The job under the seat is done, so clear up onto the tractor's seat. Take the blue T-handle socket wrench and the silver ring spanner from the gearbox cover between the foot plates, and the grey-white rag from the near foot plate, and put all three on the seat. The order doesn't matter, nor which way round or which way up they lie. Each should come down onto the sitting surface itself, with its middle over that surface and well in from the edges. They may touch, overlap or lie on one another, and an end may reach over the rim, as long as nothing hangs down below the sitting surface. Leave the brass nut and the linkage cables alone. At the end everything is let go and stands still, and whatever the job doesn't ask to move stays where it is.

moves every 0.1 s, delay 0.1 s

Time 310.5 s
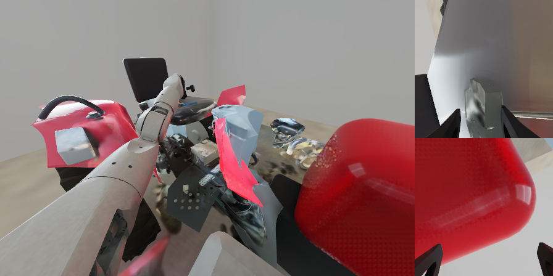C535 R602553272543560568440463571089e649539156 L447568497493565576525575438038e452560351 E533535

L503481493
L506478487
L510473478499501501540
L510474470498500501540
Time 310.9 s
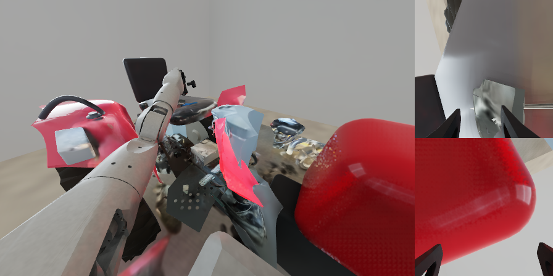C535 R602553272543560568440463571089e649539156 L450560494494565575524574438046e450562351 E533535

L509471466500500501532
L510470465500500501513
L511471464500500501505
L512470463
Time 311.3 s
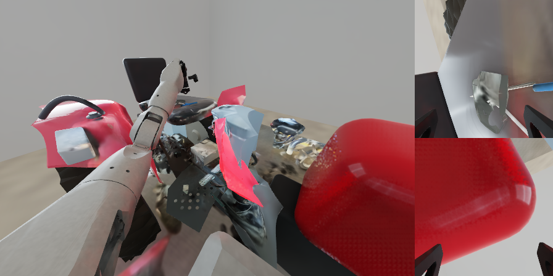C535 R602553272543560568440463571089e649539156 L456548480494567574524573436083e443569349 E533535

L506481478
L500494493
L497504500
L498504500
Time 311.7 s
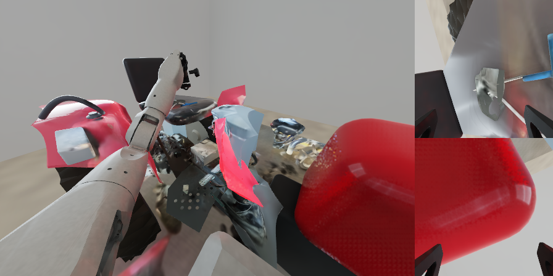C535 R602553272543560568440463571089e649539156 L459540473495565575524574437084e439570349 E533535

L498502500
L498502500
hold
hold
hold
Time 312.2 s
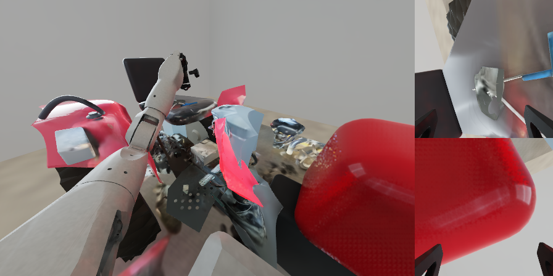C535 R602553272543560568440463571089e649539156 L458541473494566575523574437084e439571349 E533535

hold
hold
hold
hold
